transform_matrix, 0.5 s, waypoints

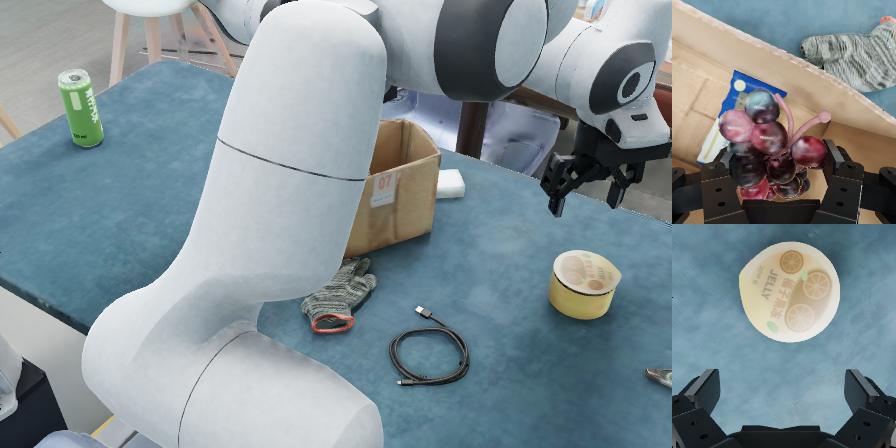R 661 -353 136, 0 0 -100, -73 68 0, 85. L 529 -6 127, -19 -16 -97, -98 7 18, 52. Camera -240 -511 796, 64 43 -64, 55 -83 0
right matrix: -0.682 -0.731 -0.003 0.661 -0.731 0.682 -0.002 -0.353 0.004 0.001 -1.000 0.136; gripper: 0.085
left matrix: -0.037 -0.981 -0.191 0.529 -0.986 0.067 -0.156 -0.006 0.165 0.183 -0.969 0.127; gripper: 0.052

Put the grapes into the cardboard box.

right matrix: -0.682 -0.731 -0.003 0.661 -0.731 0.682 -0.003 -0.353 0.004 0.000 -1.000 0.135
left matrix: -0.004 -0.985 -0.171 0.535 -0.985 0.033 -0.170 -0.010 0.173 0.168 -0.970 0.105; gripper: 0.025
